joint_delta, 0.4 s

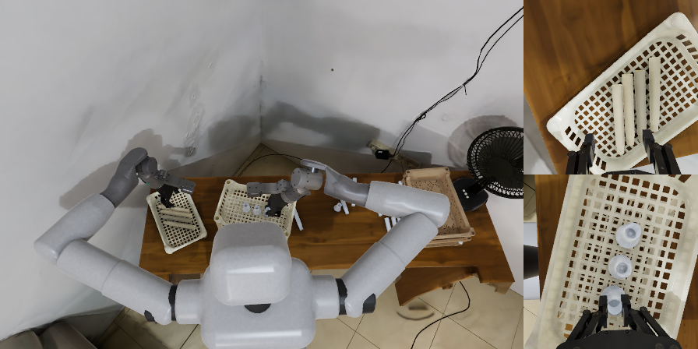R joints 108 50 -108 -119 63 49 37, 317 -45 203, 0 42 -91, 100 2 1, 16. L joints -113 62 129 -93 -25 11 -70, 408 314 121, -3 -17 -98, -98 19 0, 55. Camera -84 2 1246, 46 -3 -89, -3 -100 1

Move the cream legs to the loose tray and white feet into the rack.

R499499501500501500499533 L500500500500500500500501
